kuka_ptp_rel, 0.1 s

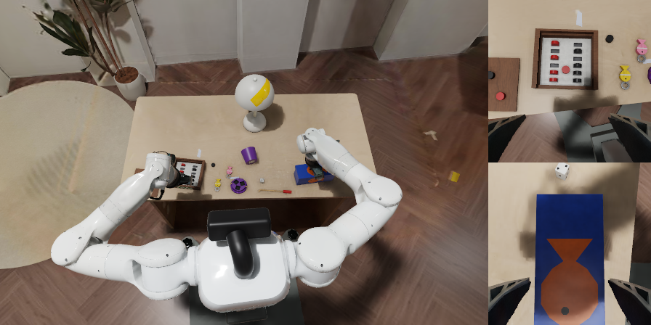R joints -18 -33 1 -86 161 -28 -81, 440 -351 86, 3 -26 -97, -100 -8 -1, 85. L joints 52 -20 -48 -124 -145 52 78, 374 240 176, 29 -5 -96, -15 -99 0, 84. Camera -133 0 1251, 47 -3 -88, -6 -100 0

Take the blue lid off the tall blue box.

R: PTP_REL {A1 -0.22, A2 -0.03, A3 -0.01, A4 0.17, A5 0.02, A6 0.05, A7 0.28}
